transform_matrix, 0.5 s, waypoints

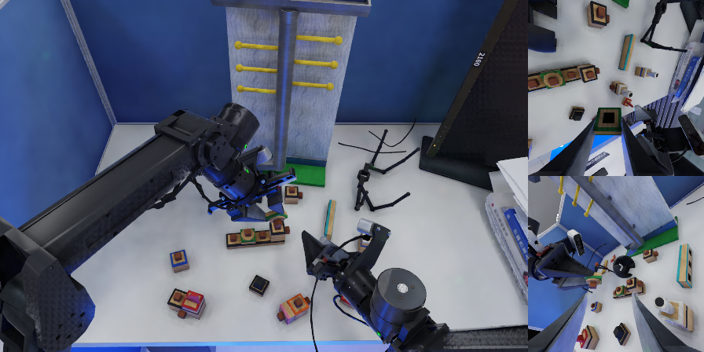R 326 -107 139, 86 49 -13, 24 -63 -74, 59. L 374 -33 156, 2 -54 -84, -1 -84 54, 30. Camera -2 2 703, 65 -3 -76, -3 -100 1
right matrix: 0.445 0.240 0.863 0.326 -0.607 -0.628 0.488 -0.107 0.659 -0.741 -0.134 0.139; gripper: 0.059
left matrix: 1.000 -0.013 0.019 0.374 -0.001 -0.839 -0.545 -0.033 0.023 0.545 -0.838 0.156; gripper: 0.030

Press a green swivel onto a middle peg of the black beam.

right matrix: 0.442 0.241 0.864 0.326 -0.609 -0.627 0.486 -0.107 0.659 -0.741 -0.130 0.140; gripper: 0.058
left matrix: 0.991 0.133 0.001 0.368 0.101 -0.747 -0.658 -0.066 -0.087 0.652 -0.753 0.160; gripper: 0.000
